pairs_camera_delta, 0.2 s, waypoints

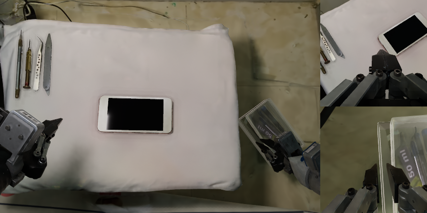R 282 101 905, -36 -26 90, 81 -57 16, 14. L -171 26 543, 30 -39 87, 82 57 -3, 0. Camera 701, 8 -18 -98

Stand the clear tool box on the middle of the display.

R: position x=-3 y=+0 z=+5 rotation rx=+0.0 ry=+0.0 rz=+0.1 grip=+1 | L: position x=+0 y=+0 z=+0
